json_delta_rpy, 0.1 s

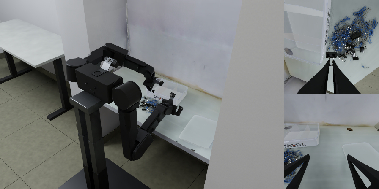R 443 -231 120, 93 0 -36, 0 -100 1, 99. L 500 37 112, 16 6 -99, -95 -26 -17, 10. Camera -818 -1002 1214, 63 53 -56, 65 -76 0

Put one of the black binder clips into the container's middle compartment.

{"left": {"position": {"x": 14.0, "y": -8.7, "z": 1.7}, "rotation": {"roll": 0.6, "pitch": -1.9, "yaw": -0.6}, "grip": 0.00}}
